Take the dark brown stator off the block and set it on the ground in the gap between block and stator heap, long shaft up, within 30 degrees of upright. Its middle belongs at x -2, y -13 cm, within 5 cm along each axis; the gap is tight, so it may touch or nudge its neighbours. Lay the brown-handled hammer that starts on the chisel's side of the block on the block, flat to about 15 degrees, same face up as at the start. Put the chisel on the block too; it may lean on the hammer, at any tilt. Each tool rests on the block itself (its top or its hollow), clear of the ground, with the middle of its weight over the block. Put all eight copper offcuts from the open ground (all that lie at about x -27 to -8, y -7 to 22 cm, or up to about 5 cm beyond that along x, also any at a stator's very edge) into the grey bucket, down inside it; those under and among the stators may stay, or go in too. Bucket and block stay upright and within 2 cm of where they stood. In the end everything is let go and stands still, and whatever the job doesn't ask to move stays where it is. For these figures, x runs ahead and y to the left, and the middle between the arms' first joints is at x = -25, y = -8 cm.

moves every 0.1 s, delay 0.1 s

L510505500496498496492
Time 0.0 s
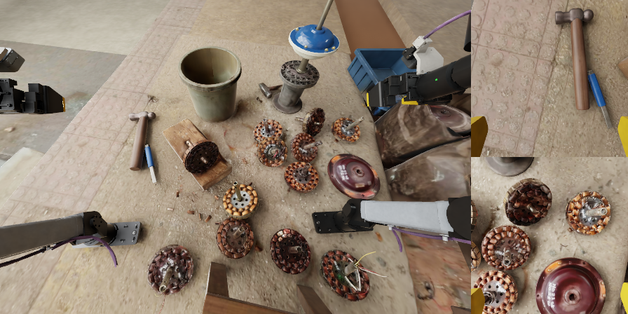C563 R606581332497588547600499508093 L381578322496588547600501506093

L521509500492496493492
L533515499488493488485
L540517497484490486489
L541515495484485485484
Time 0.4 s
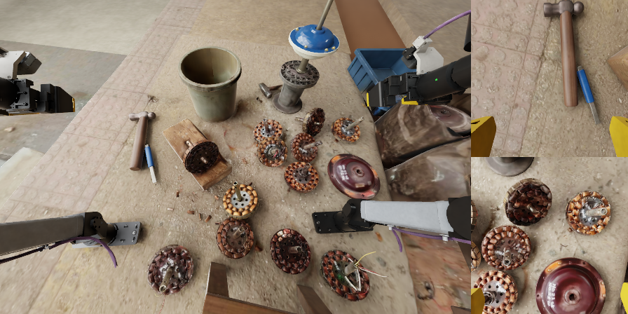C563 R606581332497588547600499508093 L388582323502591540600495507078

L542514494485481485489
L542515493485481486484
L542516492484482487489
L541517493483484488484
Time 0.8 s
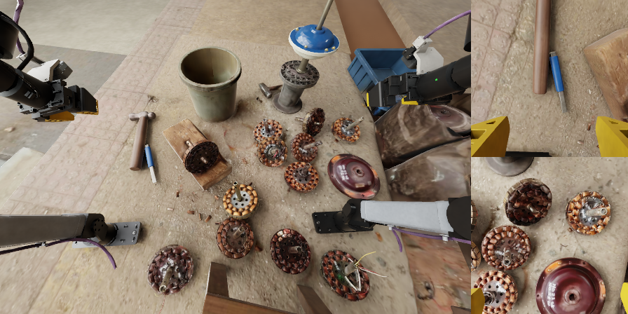C563 R606581332497588547600499508093 L402587323510595528597484520057

L542518493482486488490
L544518493482488487489
L546516493481489487493
L546515493481490487500
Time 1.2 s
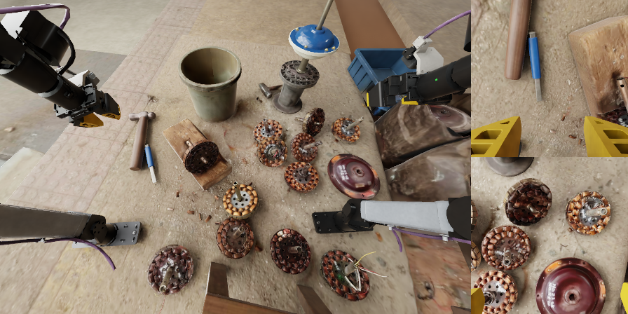C563 R606581332497588547600499508093 L414594324516598516592480533041

L547514493481490487500
L547514492481491488500
L548513492480491488500
L548512493480491488500
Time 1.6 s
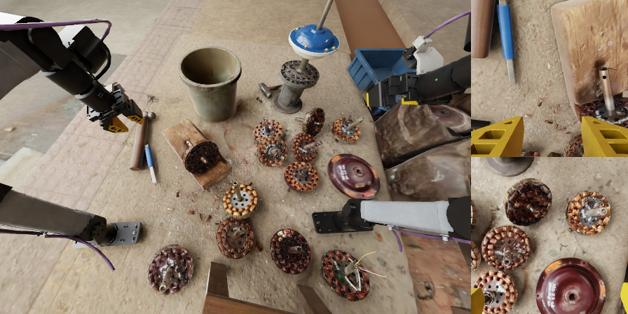C563 R606581332497588547600499508093 L427600324524597501587478544038

L548512493480491488500
L548512493480492489500
L549512494480492489500
L547511495481493489500
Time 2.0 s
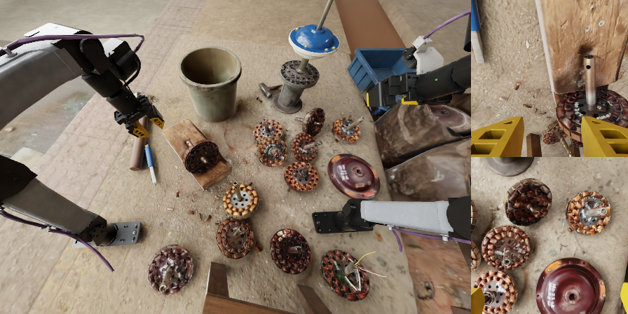C563 R606581332497588547600499508093 L441607324532594486582479553038

L536506495485494491500
L531504494488495492500
L527503494490496493500
L526504494490497494500
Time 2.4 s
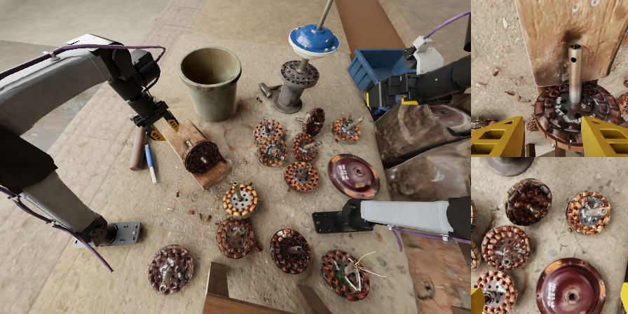C563 R606581332497588547600499508093 L450611324539589477578481560038

L524506494490497495500
L521504495491497495500
L519502495493498495500
L517501494493498496500
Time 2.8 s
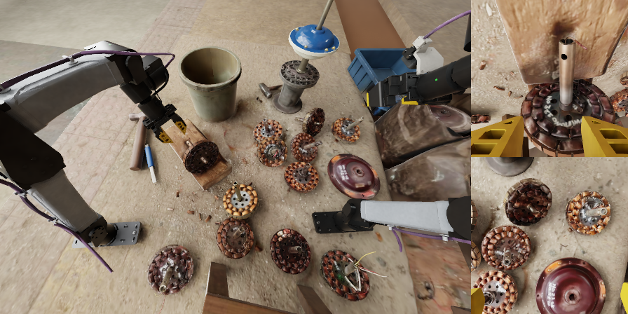C563 R606581332497588547600499508093 L455614324542587473576483562038

L516502494493499496500
L515503493492499497500
L513503493493499497500
L512502493494499497500
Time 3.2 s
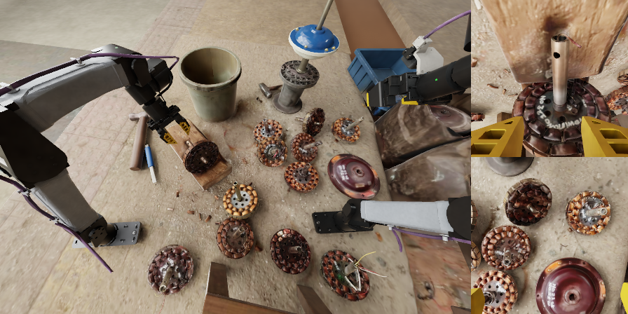C563 R606581332497588547600499508093 L458615324543585472575483563038

L510500493495499498500
L508500492494500498500
L506500491494500498500
L506500492494500498500
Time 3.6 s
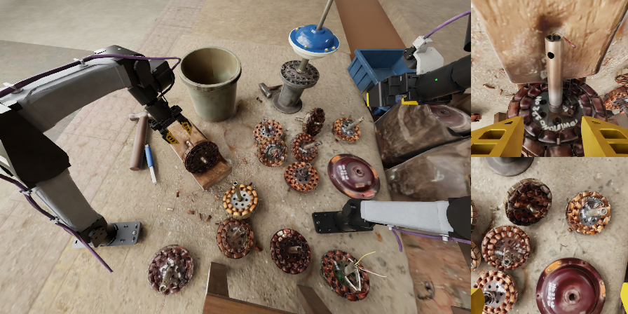C563 R606581332497588547600499508093 L459615324544585472575482564038

L505500492494500499500
L505500492494500499500
L504500492495500499500
L503499493496500499500
L501498494497500500500
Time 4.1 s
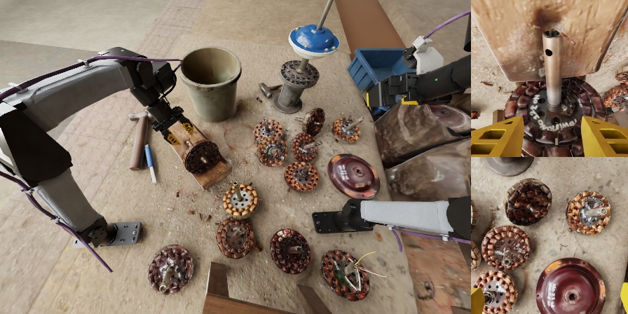C563 R606581332497588547600499508093 L460616323546584470575482564038

L499498495
L498499496
L498499498
hold
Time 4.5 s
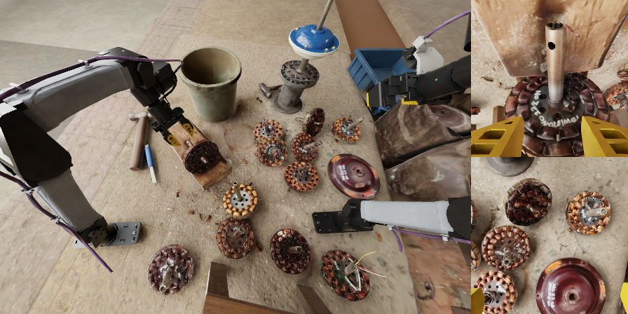C563 R606581332497588547600499508093 L461615322546583468575484565038

hold
hold
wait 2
L502501503499500502492
L504503504498501504492
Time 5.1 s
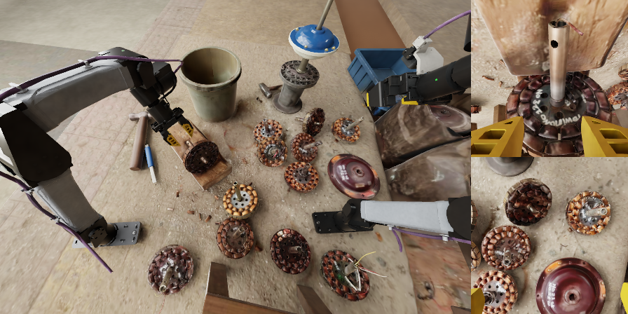C563 R606581332497588547600499508093 L460615322545583468575484565036

L506505504496501505500
L504507502495501507500
L501506500496501507500
L497504499497500506500
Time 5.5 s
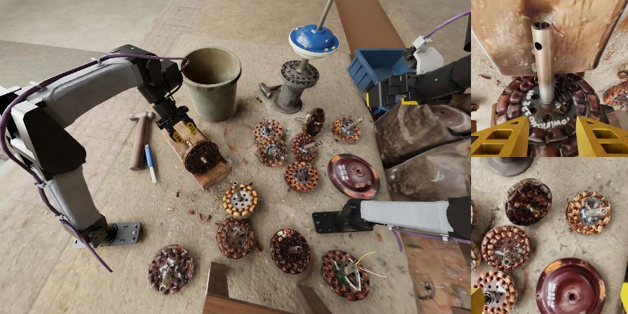C563 R606581332497588547600499508093 L464616324544583465576488564031

L495503498499500505500
L495503498499500504500
L495503499500500504500
L495503500500500504500
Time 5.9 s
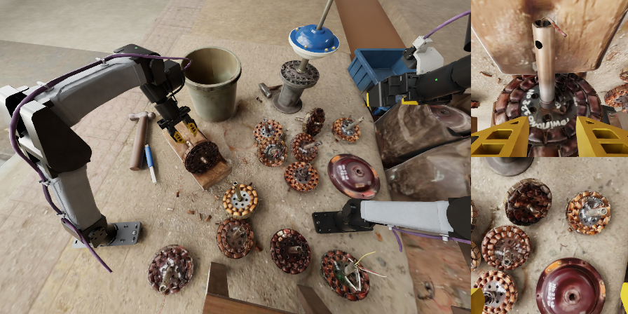C563 R606581332497588547600499508093 L464616323542583463576491565031

L496503500501500503500
L498502500
L499502500
hold
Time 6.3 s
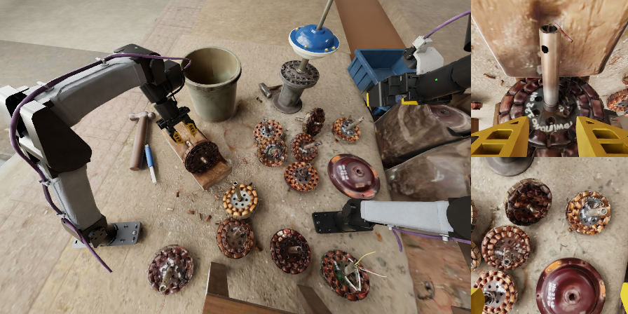C563 R606581332497588547600499508093 L463616323540584463576492565031

hold
hold
L508510501502499497505
L514518502504498495505
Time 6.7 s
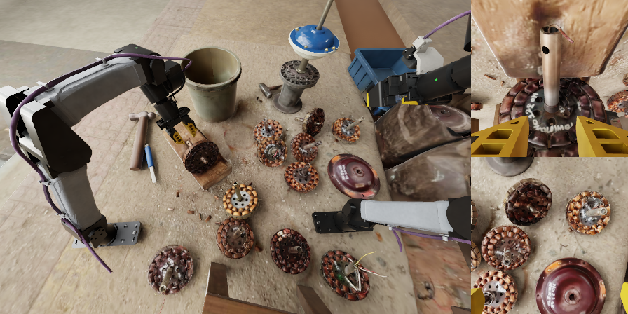C563 R606581332497588547600499508093 L463617323539584463576493565032

L516516503505498494500
L515510502506498493500
L513503502506499493500
L511500499504499493500
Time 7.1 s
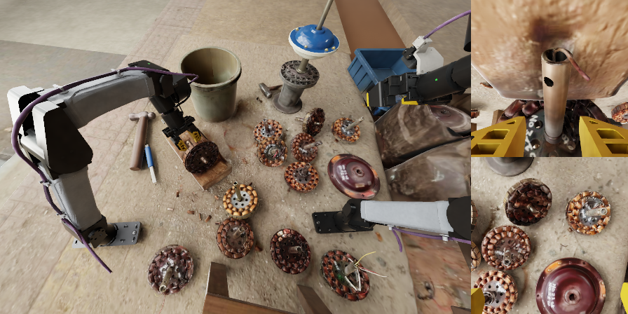C563 R606581332497588547600499508093 L464626321538584461576496565035

L511495498505499493500
L511493498505499493500
L511491498504500493500
L511490500505500493500
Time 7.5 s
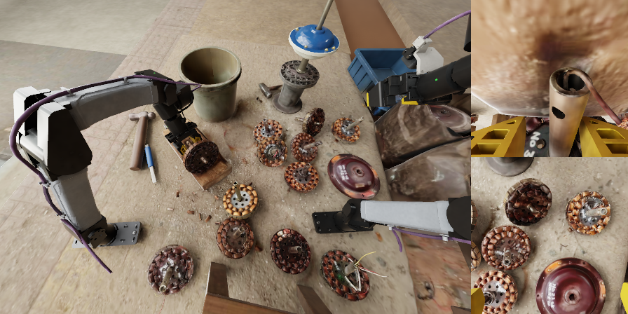C563 R606581332497588547600499508093 L465630319537584461576497565035

L511491499504500493500
L509490500504499493500
L508489499504499493500
L508489499503500494500
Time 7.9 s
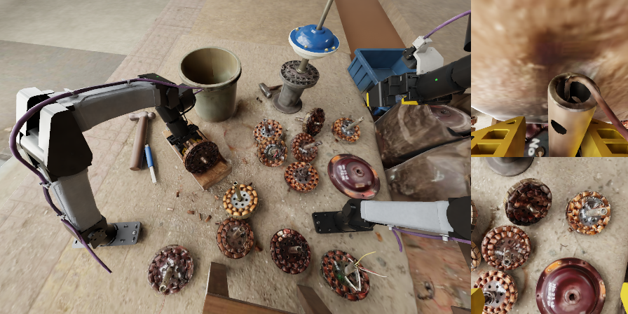C563 R606581332497588547600499508093 L466632318537584461576497565035

L508489499503500494500
L508489500503500494500
L507489501503500494500
L506488501503499494500
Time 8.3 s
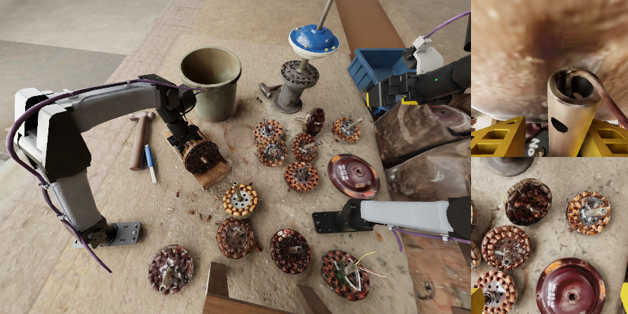C563 R606581332497588547600499508093 L467632317537584461576497565035

L506488501503499494500
L506488502503499494500
L506489502503500494500
L505490502502500495500
L503494501501500497500
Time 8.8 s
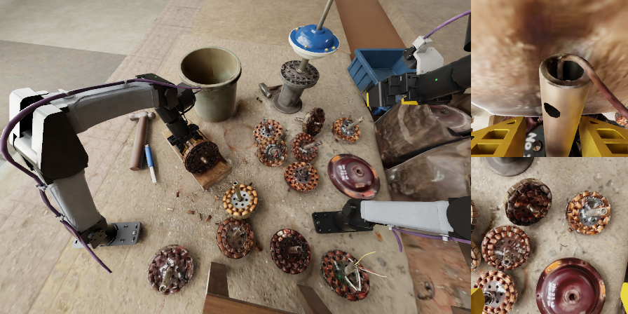C563 R606581332497588547600499508093 L468630318540584462576493565035

L501497500
hold
hold
hold
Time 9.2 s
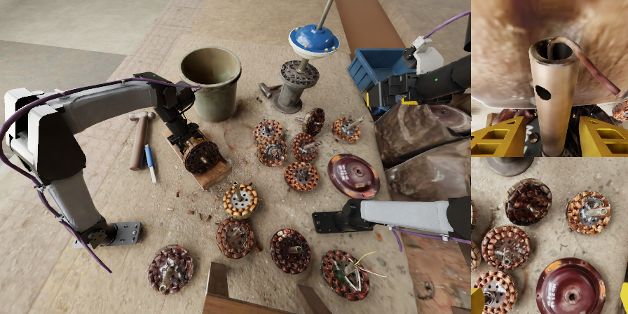C563 R606581332497588547600499508093 L468629318542583463575491565035

L499500501500500500465
L499500501500500500465
L499500500500500500485
L499500500500500500484
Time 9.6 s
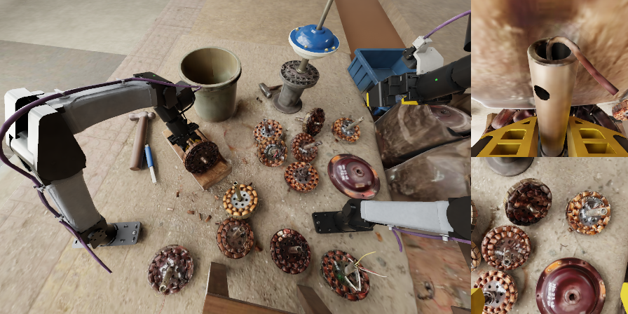C563 R606581332497588547600499508093 L468629318542583463575491565017

L499500500500500500484
L499491500
L499481500
L500466500502500500490
L502451500504501500490
L510445499510503497490
L520443496515504493490
L526446492520506491490
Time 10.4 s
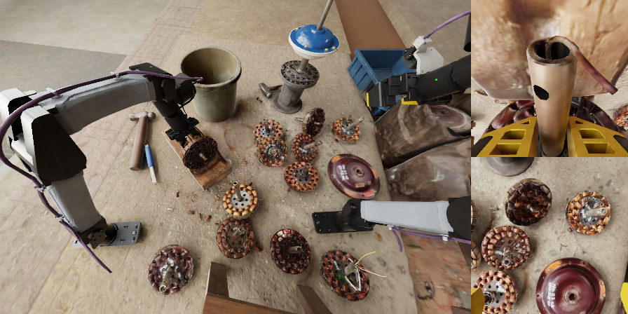C563 R606581332497588547600499508093 L468625320535588469578491562017

L531442491524508489490
L534438495527508487490
L534438498529508486490
L533441502530508486490
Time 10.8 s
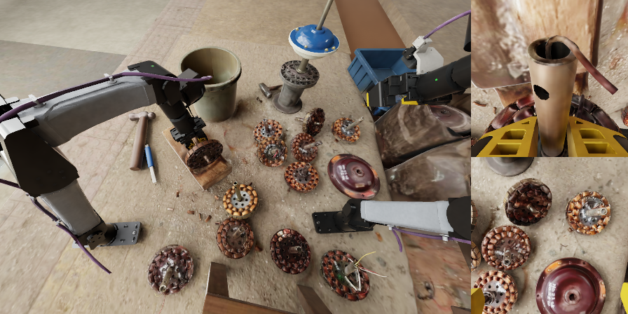C563 R606581332497588547600499508093 L473620318530594483584482550017

L533444505531508487490
L534446509532509487490
L535446512534510487490
L537445516536511487490
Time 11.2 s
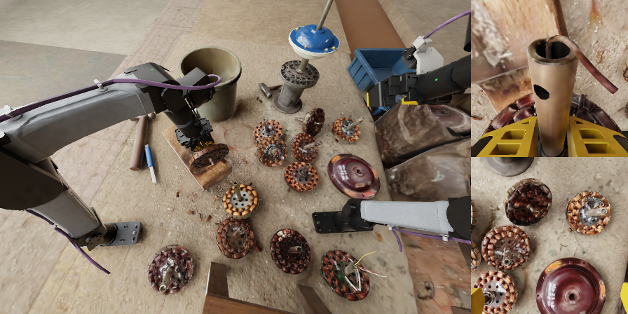C563 R606581332497588547600499508093 L479616316527596500590475537017

L537443519537512487490
L539441522539512487490
L539439525540512486490
L533440525534508485490
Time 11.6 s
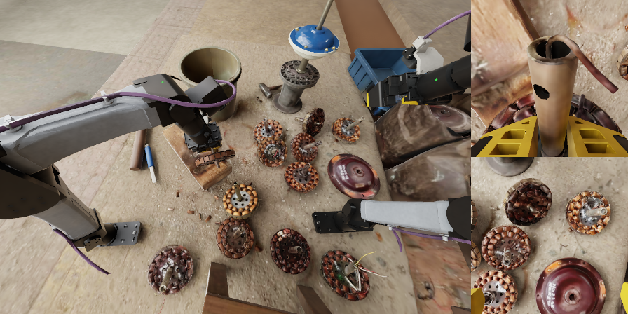C563 R606581332497588547600499508093 L485615316523596515595474518017

L534438527534508485490
L529437527530505483490
L527438526526503482490
L531438527529505483490
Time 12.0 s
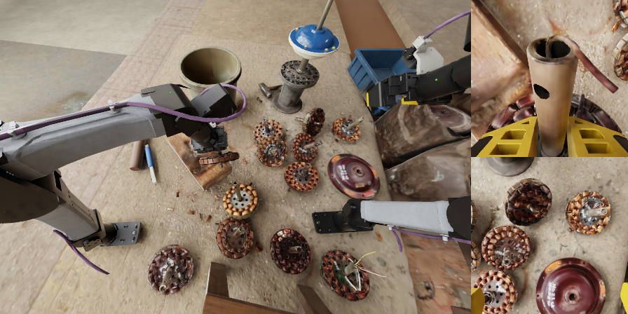C563 R606581332497588547600499508093 L488616317523594525597475505017

L529438525527504483490
L535439528533506485490
L533440526529504483490
L536440530533506485490
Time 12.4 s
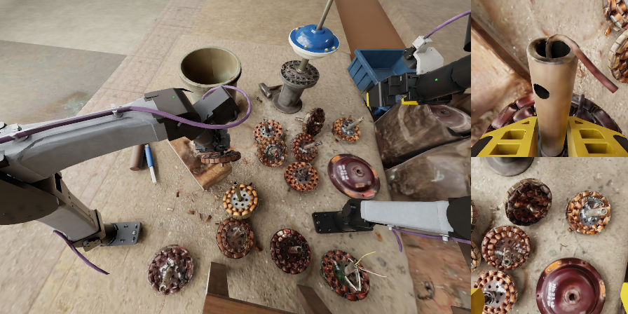C563 R606581332497588547600499508093 L490615318523592532597478495017

L533440530530504484490
L530440530527501483490
L534442532530503484490
L538445535535506487490
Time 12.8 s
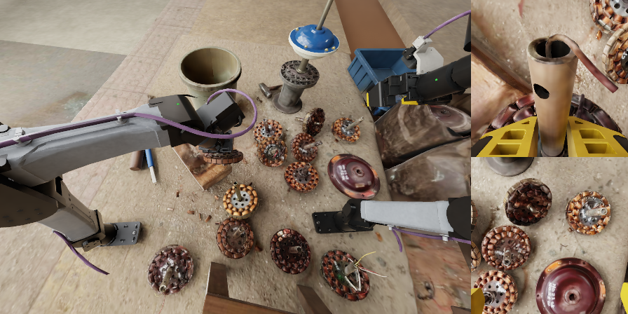C563 R606581332497588547600499508093 L493615318523590538597480487017

L537445533533505487490
L540448535535506488490
L537447534531503486490
L540452538534504489490
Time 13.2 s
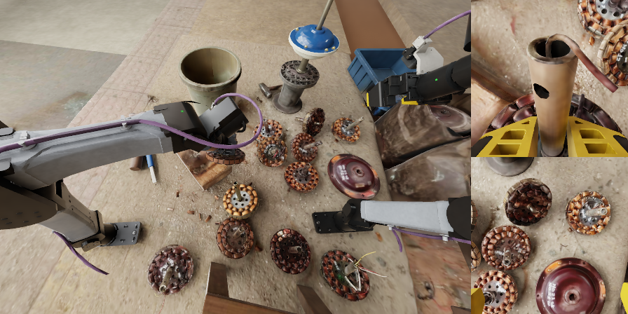C563 R606581332497588547600499508093 L496615320525585546595487473017

L541458538534507493490
L543462539536510496490
L542467537533513497490
L539469535529515498490
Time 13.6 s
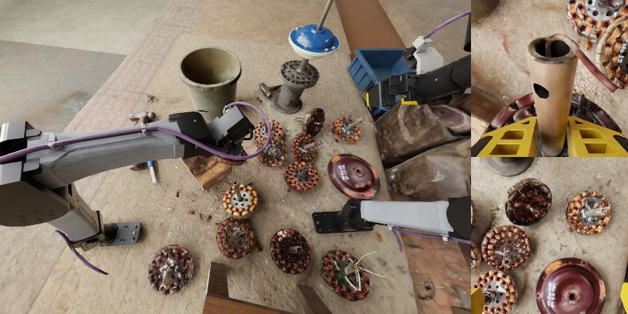C563 R606581332497588547600499508093 L500620323525582552591499458017

L535471532524517498490
L533470530521516497490
L531464528519512493490
L530467527517510491490
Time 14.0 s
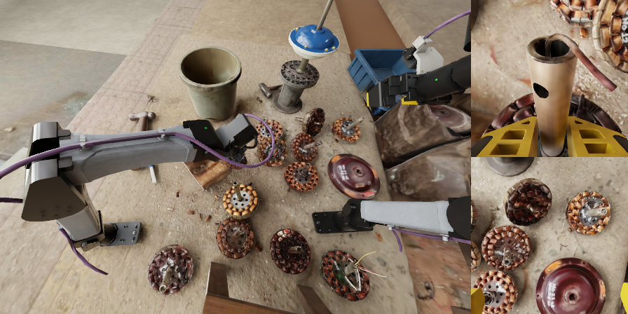C563 R606581332497588547600499508093 L503626323525583550580512441017

L529472528515508491490
L528476529514507491490
L526478529514506491490
L525481530513503490490
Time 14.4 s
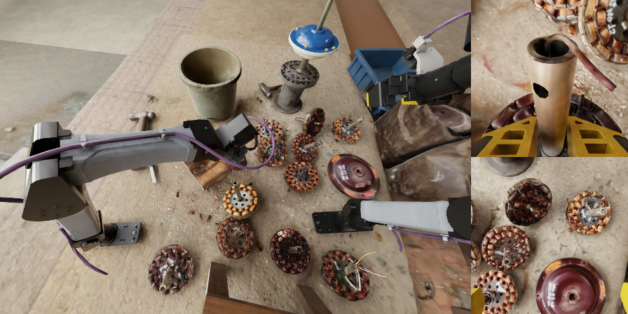C563 R606581332497588547600499508093 L505627322528584547572515432017

L524484530513501489490
L524487531513499489490
L523489531513498489490
L523491531513497488490
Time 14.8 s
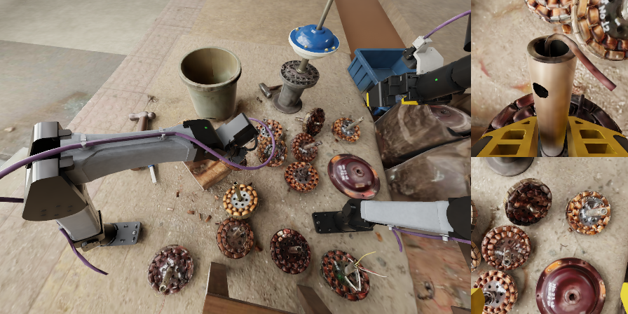C563 R606581332497588547600499508093 L505627322529584546568516429017

L523491532513497488490
L522491532512497488490
L523491531512497488490
L522491532512496488490
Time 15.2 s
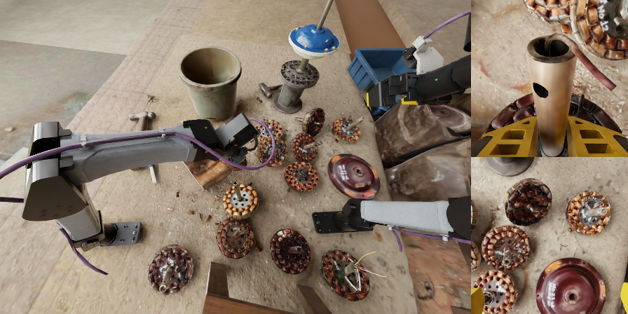C563 R606581332497588547600499508093 L505627322529584546568516428017

L522490532512496488490
L522491532512496488490
L523490531512496488490
L522490531512496488490
L522486531512496488490
L523482531512496488490
L522478531512496488490
L522474531512496488490
L522473531512496488490
L522471531512496488490
L522471531513496488490
L522471531513496487490
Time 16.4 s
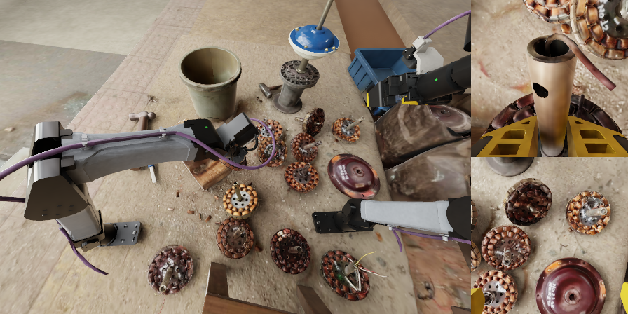C563 R606581332497588547600499508093 L506627322529584546568516428017

L522471531513496487490
L522471531513496487490
L522471531513496487490
L522471531513496487490
L521471529513497487490
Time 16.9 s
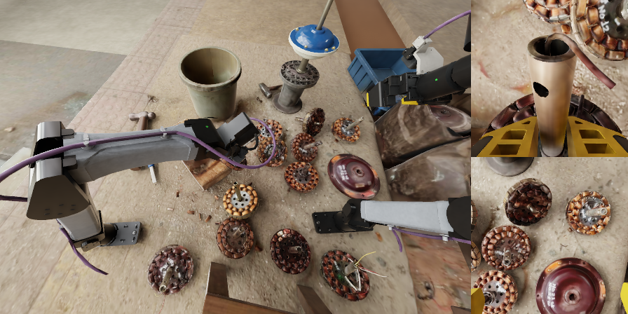C563 R606581332497588547600499508093 L506628323529584546568516428017

L519468524512497488490
L518460514511499488490
L521454508511500487490
L521456506509501487490
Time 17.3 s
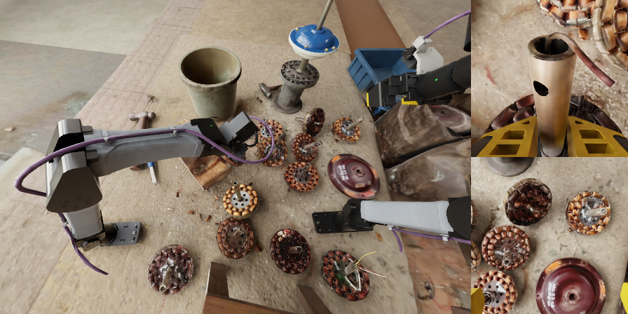C563 R606581332497588547600499508093 L506631329526583549570519431017

L517462504508501488490
L512470500506501491490
L507476497503501493490
L504480496502501495490
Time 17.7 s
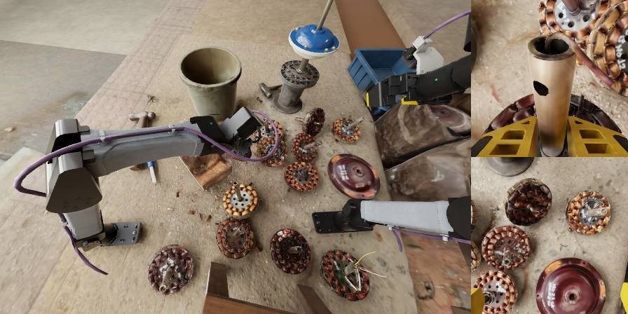C563 R606581332497588547600499508093 L510626331531578554572518433017

L502483498502501496490
L500489500501500497490
L500496501
L500504501
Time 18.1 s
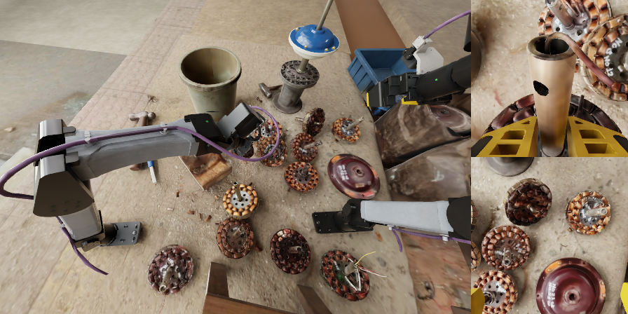C563 R606581332497588547600499508093 L511620330535575556572516432017

L500507501
L500507500
L507507504502500496490
L515507508506500491490
L515515507507500491490
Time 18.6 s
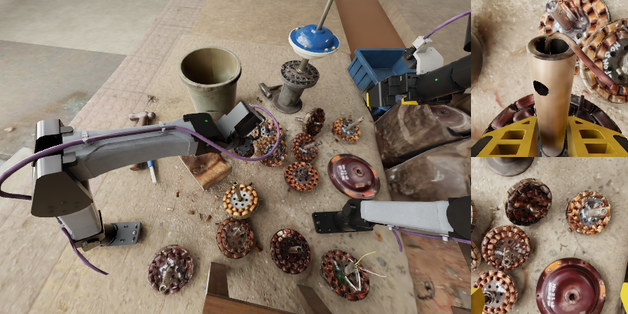C563 R606581332497588547600499508093 L512619331537574556572516432017

L511523504506500493490
L506532500504501497490
L503537497
L503537497501501500490
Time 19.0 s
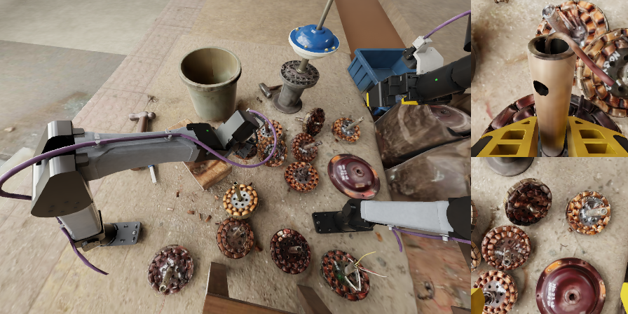C563 R606581332497588547600499508093 L513624332541569560573514433017

L503536497
L507529500502501499490
L510527502503500497490
L510527500503500496490
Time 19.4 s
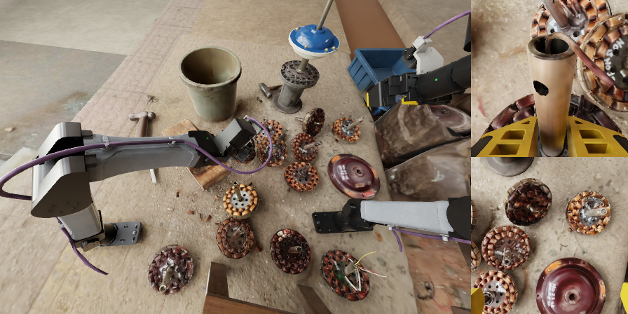C563 R606581332497588547600499508093 L513629331542568560573514433017

L509529498503501496490
L510528496503501495490
L512524495504502493490
L511520496505502491490
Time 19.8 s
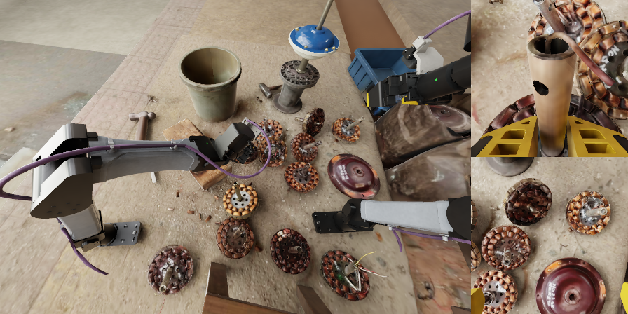C563 R606581332497588547600499508093 L514630330546563562573512433017

L510515497506502489490
L504518497505502492490
L501519497503501495490
L499517497502501496490
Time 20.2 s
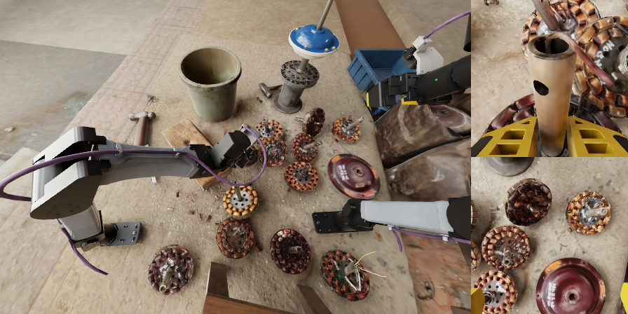C563 R606581332497588547600499508093 L514634329550559563573510432017

L500514497502501497490
L501512497502501497490
L501511498502501497490
L500514497501501498490
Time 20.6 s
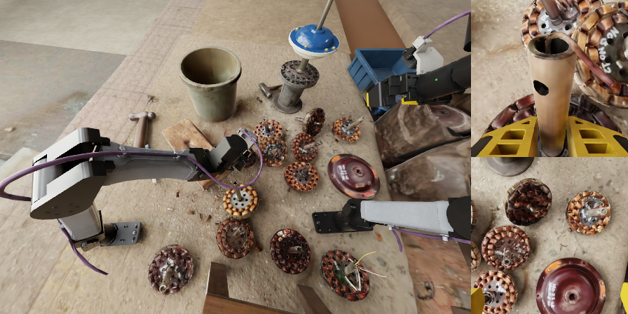C563 R606581332497588547600499508093 L513636328550559563573511432017

L498516496
L498517496500501500490
L498516496
L498516496
